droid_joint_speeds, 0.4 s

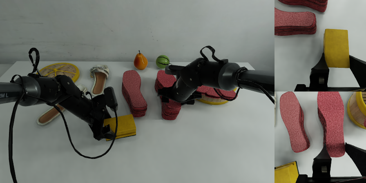R joints 25 112 -81 -14 40 40, 435 -123 79, 42 4 -90, -5 -100 -6, 58. L joints -16 103 -61 -39 43 85, 331 103 57, 11 -47 -87, -97 -26 2, 60. Camera 9 24 512, 74 -2 -67, -1 -100 1

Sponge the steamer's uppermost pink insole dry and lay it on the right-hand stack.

[-0.01, -0.03, -0.03, 0.02, 0.06, -0.03, 0.28, 0.00, 0.00, 0.00, 0.00, 0.00, 0.00, 0.51]
